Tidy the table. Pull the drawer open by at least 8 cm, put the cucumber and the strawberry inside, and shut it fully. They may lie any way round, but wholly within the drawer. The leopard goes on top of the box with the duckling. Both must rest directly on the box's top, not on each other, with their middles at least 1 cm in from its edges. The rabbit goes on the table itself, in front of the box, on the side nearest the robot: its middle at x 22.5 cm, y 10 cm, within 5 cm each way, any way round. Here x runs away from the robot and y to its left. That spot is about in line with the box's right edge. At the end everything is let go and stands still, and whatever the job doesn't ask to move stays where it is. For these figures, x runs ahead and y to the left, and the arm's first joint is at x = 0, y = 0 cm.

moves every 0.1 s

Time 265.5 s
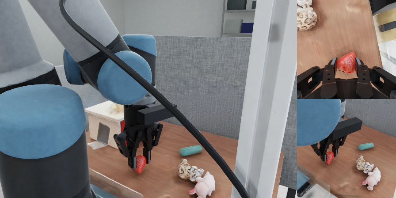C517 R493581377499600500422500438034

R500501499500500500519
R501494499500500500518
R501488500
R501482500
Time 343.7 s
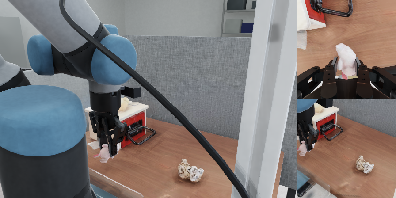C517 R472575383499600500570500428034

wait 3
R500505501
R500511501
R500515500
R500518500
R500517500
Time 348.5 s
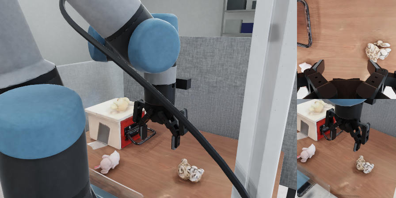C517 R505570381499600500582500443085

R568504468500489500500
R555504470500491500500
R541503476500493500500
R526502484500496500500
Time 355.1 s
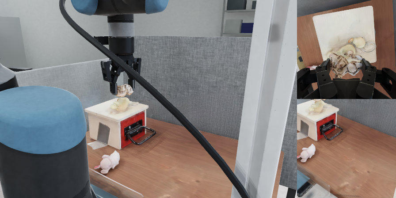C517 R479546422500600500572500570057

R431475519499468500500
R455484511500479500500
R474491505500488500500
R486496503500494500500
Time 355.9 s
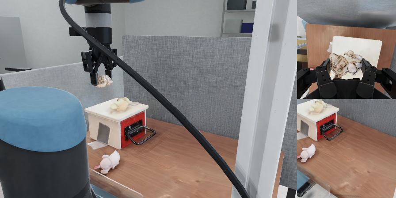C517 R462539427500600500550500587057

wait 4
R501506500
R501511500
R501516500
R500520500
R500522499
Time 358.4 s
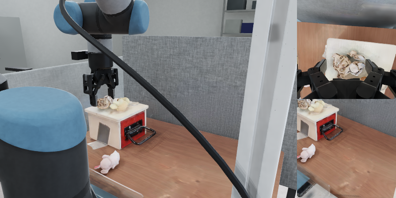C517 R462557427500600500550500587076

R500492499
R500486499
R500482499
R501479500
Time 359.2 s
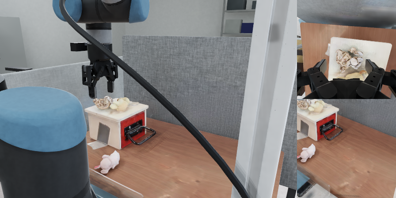C517 R461551427500600499550501587077

R501476501
R501476500501500500506
R501476500501500500506
R501476500501500500508
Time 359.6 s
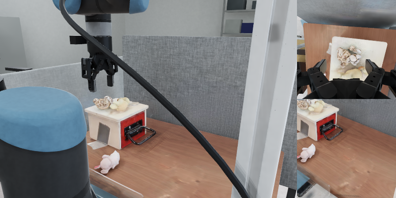C517 R461545427500600499550501587077

R501476500501500500508
R501482501
R501487501
R501492501
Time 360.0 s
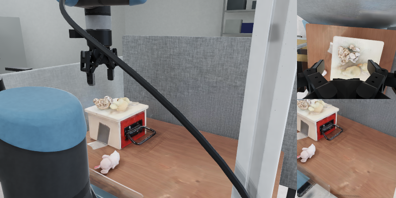C517 R461541427500600499550501587085

R501495501
R501496501
R501497500
R500498500
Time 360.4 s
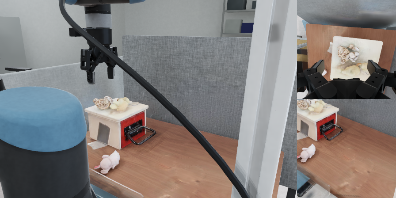C517 R462540427500600500550500587085

hold
hold
hold
hold
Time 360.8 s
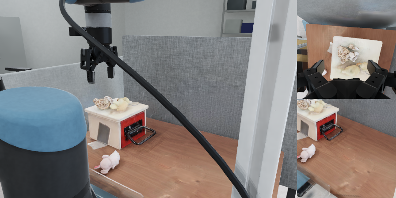C517 R462539427500600500550500587085

hold
hold
hold
hold
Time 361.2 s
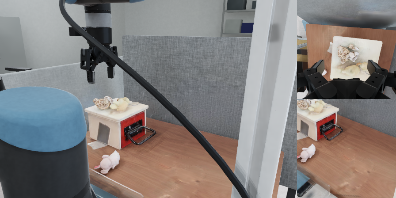C517 R462539427500600500550500587085

hold
hold
hold
hold
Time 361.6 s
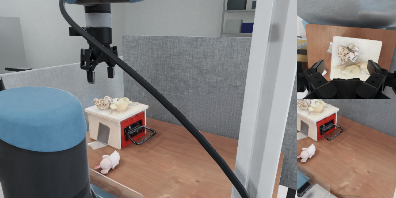C517 R462539427500600500550500587085

done
